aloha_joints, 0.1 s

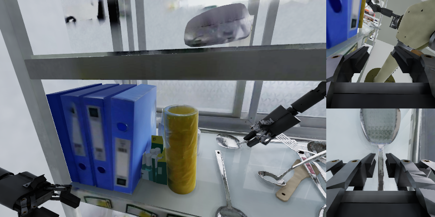R joints -2 60 72 -27 59 105 -101, 694 -386 33, 26 52 -81, 95 -2 30, 22. L joints -118 -64 81 -103 -120 110 26, 363 269 37, -25 -95 -19, -92 17 36, 54. Torso joints 124. Base. Camera 106 1 403, 95 3 -32, 2 -100 -2
[-2.058, -1.111, 1.413, -1.805, -2.092, 1.925, 0.446, 0.70, -0.036, 1.048, 1.248, -0.474, 1.023, 1.840, -1.764, 0.28, 0.124, 0.000, 0.000, 0.000]

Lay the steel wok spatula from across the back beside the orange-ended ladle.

[-2.058, -1.111, 1.413, -1.805, -2.092, 1.925, 0.446, 0.71, -0.078, 1.061, 1.253, -0.566, 1.048, 1.783, -1.733, 0.00, 0.124, 0.000, 0.000, 0.000]
